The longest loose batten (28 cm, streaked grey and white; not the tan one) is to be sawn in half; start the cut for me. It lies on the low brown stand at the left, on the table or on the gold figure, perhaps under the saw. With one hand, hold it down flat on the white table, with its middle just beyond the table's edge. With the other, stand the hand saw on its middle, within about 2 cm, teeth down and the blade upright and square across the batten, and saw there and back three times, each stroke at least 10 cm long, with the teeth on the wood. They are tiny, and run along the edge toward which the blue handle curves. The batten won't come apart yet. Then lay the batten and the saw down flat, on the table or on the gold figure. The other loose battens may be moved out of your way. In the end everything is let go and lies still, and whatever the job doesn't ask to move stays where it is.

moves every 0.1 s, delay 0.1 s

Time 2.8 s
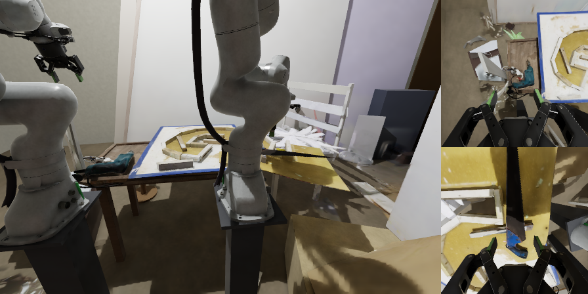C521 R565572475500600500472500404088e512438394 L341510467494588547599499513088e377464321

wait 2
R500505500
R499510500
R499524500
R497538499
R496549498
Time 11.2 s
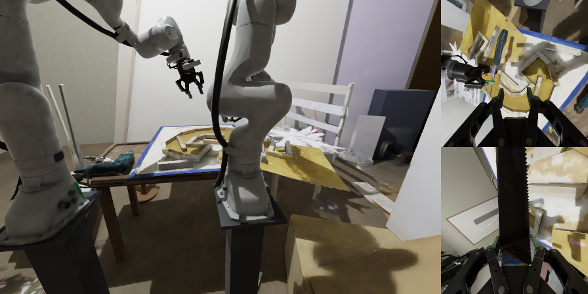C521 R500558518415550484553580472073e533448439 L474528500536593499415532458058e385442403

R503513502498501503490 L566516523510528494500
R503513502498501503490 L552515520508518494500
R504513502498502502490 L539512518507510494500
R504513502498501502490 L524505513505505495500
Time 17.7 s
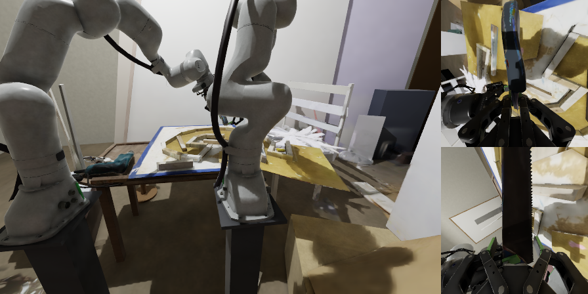C521 R500561518414548483551581470088e535450442 L504556508542591500409541491014e403459423

R502501500 L501494498
R502501500 L501494498
R502501500 L501495498
R506499501 L501496498
R509497502 L500498498
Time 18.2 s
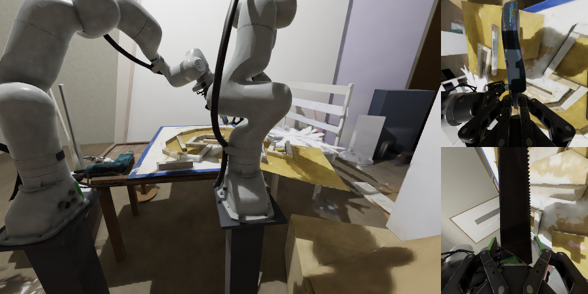C521 R501561519414548483551581470088e535450442 L505555508542591500410542491014e403459423

R518492503
R526487504 L499501498
R538485499501499495500 L499502499
R546485493501499491500 L499502499
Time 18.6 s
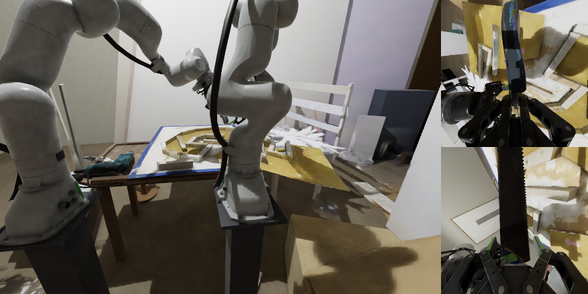C521 R506559520414548485551581470088e536450441 L505555508542591501410542491014e403458423

R550493479504499482489 L492499500500498501490
R550500467506498475489 L486497502500497502490
R547510454509498467478 L468496506499489504490e485487493
R543516444510498462488 L451495509499481505490e480481487
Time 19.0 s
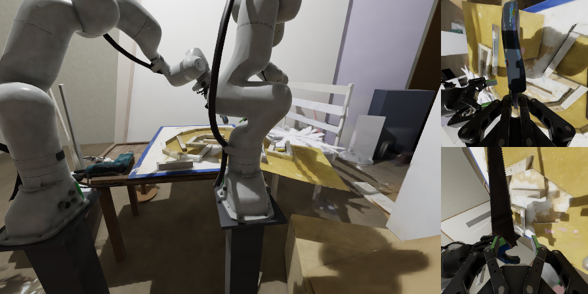C521 R522558516424563486564572474077e535447434 L504554508542591501410542490014e402458422

R541519436511499460480 L432498513498470507490
R541519433512499460491 L420500514499461507490
R544520433513498460490 L415503514499455508490
R547520434513498461500 L416505512498451507490
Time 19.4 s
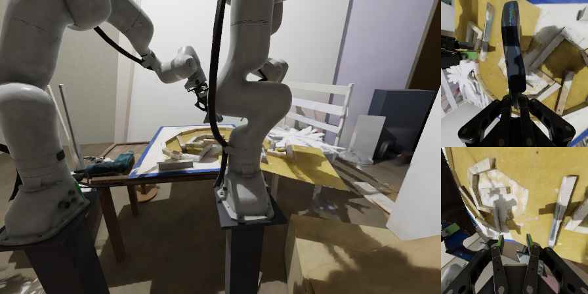C521 R537565501456589493588542480057e527439415 L486555514534594509414535463014e397453419

R544521441512498465500 L420505510498450506490
R541520448511498469500 L423504510498450505490
R531517461508498477500 L425503512497450504490
R523514472506499484500 L426502513497450503490
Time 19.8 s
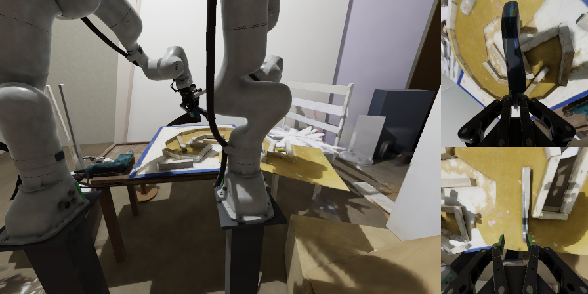C521 R552572485490599503598511484056e519437396 L461557519518596519441526424014e393449414

R513507485503499490500 L425500514496450502490
R507502493501499494500 L424499513495450502490
R503499498501498497500 L424497513495450502490
R501497500 L424496514495450501490
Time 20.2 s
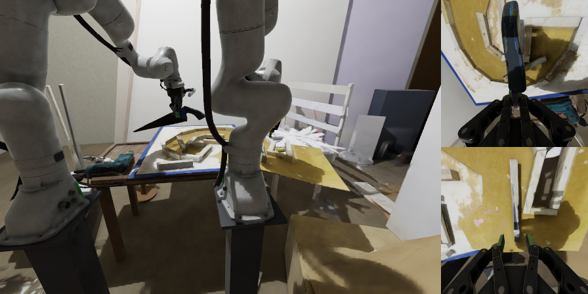C521 R556575479499600507599502484056e516437392 L438558524505598520487521403014e389447413

R501498500 L424495515495450501490
R501498499 L424493517495450500490
R500498499 L423491520495450499490
R500498499 L422490523495450498490e488505517
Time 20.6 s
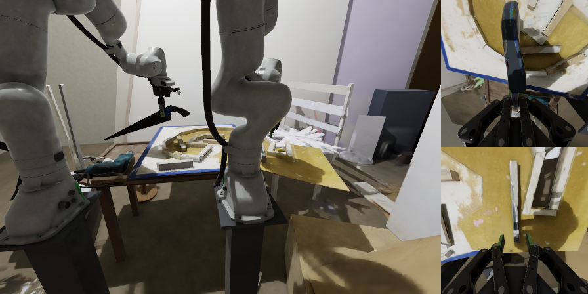C521 R556575480500600507599501485056e515437392 L414558528495599513537514408014e386447414

L422490526495450497490e488508522
L421491528496449496490
L421492531496450495490
L421494533496450495490
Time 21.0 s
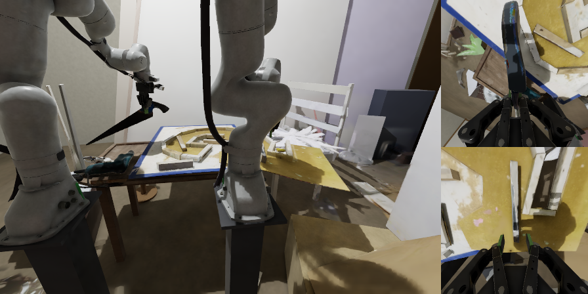C521 R556574479501600508599500486056e515438391 L388554532493600505578508438014e381447417

L420495535497453495490
L418495537497455496490
L425496536498462496490
L432497534498468497490
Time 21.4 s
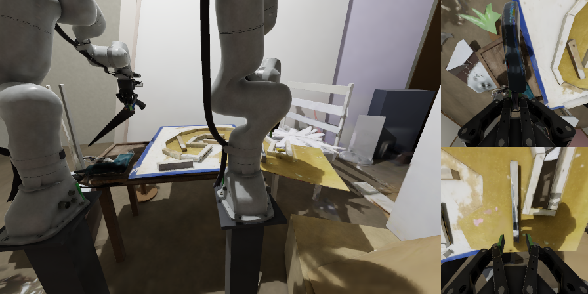C521 R556574479501600508599500486056e515438391 L365551537498600500597502476014e377450423

L450500530499478498490
L465503526499485499490
L483504521499492500490
L495504517499495500490
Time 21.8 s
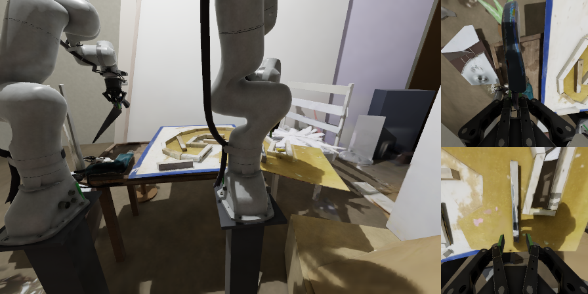C521 R556574479501600508599500486056e515438391 L345549543502600499600498504014e373454431

L500503514
L501503512
L500503511
L500503510
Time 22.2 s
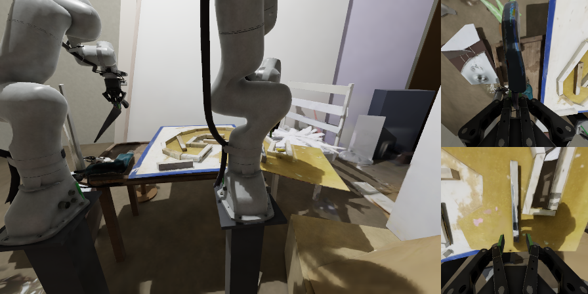C521 R556574479501600508599500486056e515438391 L345550544503600498600497506014e373456433

L499503509
L498503507
L498502504
L498500501
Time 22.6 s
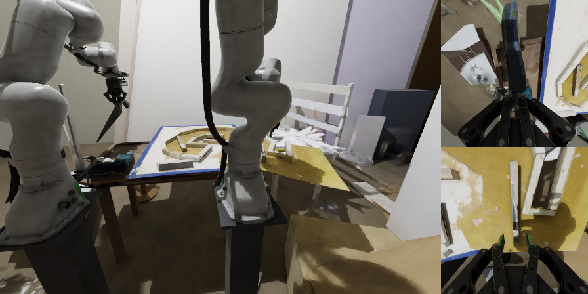C521 R556574479501600508599500486056e515438391 L345551547502600498600498507014e374458435

hold
L500498498
L501498498
L501498498
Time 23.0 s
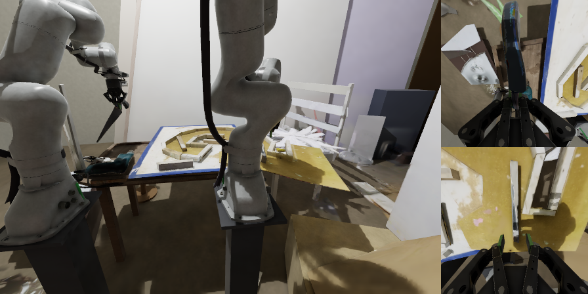C521 R556574479501600508599500486056e515438392 L344551547502600498600498507014e374459436

L502499498
L502499498
L502499498
L501499498
L501499498
R500506500 L501499498
R500511500500501501500 L501499498
R500524500500501503500 L501499498
R500536498500501505500 L501499498
R499544497500501505500 L501499498
R498548496500501505500 L501499498
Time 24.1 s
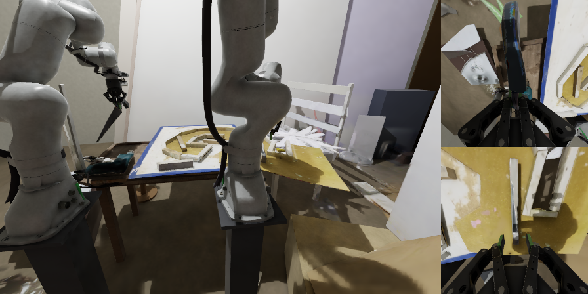C521 R557579479500600508599501486056e518437397 L344551547502600498600498507014e374458435

R496544497500501504500 L501500498
R495538497 L501501498
R496529498 L501501498
R497522499 L501501499
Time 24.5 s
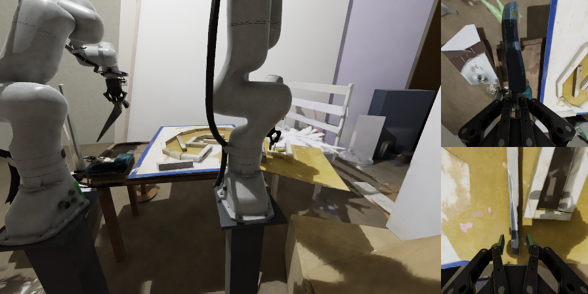C521 R557591478497600508599504486056e525438409 L344550547502600498600498507014e374458435

R498516501
R498513502
R498509502
R499507502
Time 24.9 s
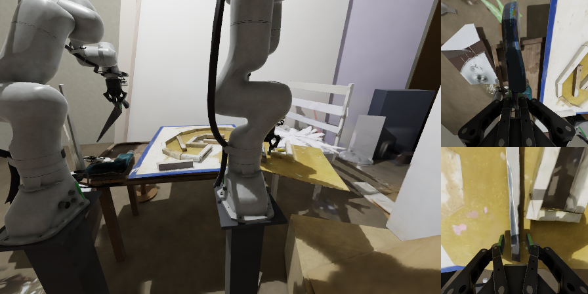C521 R556597477496600508599505486056e528439417 L345550547503600498600497507014e374458435

R499505502
R499503502
R499501502
hold
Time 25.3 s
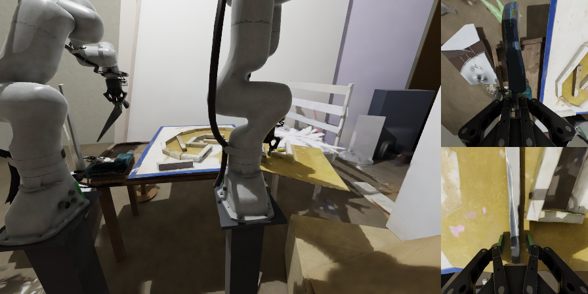C521 R556599477496600508599505486056e529440419 L345550547503600498600497507014e374458435

hold
hold
hold
hold
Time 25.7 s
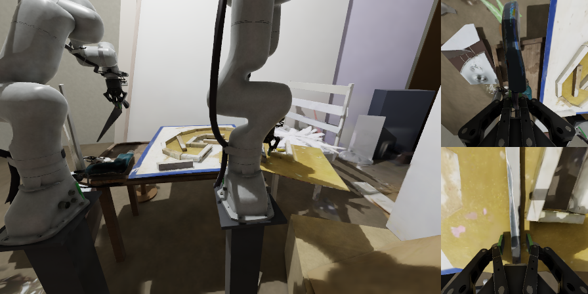C521 R556599478496600508599505486056e529440419 L345550547503600498600497507014e374458435

hold
hold
R500501499499500500460
R500500499499500500460
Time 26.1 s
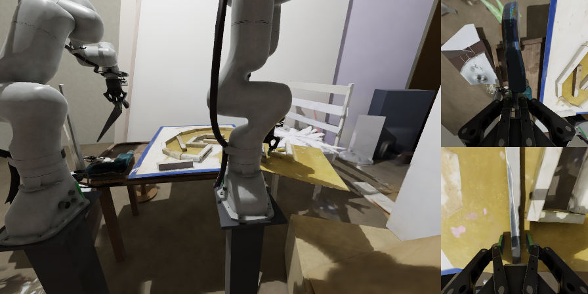C521 R556599478496600508599505485055e529440419 L345550547503600498600497507014e374458435

R500500500500500500460
R500500500500500500461
R500500500500500500477
R500500500500500500478
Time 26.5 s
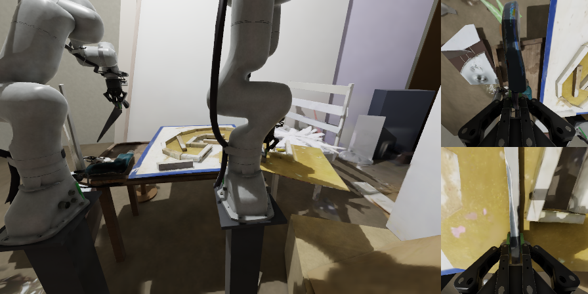C521 R556599478496600508599505485023e529440419 L345550547503600498600498507014e374458435

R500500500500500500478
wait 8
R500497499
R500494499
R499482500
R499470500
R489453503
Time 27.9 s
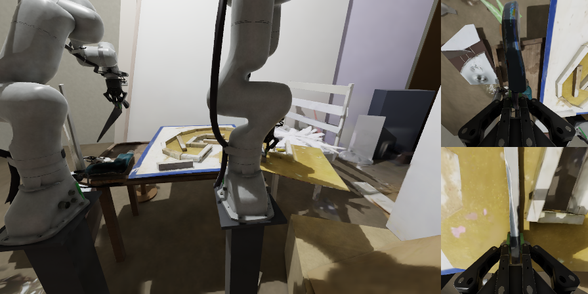C521 R556598478496600508599505486023e528439418 L345550547503600498600498507014e374458435

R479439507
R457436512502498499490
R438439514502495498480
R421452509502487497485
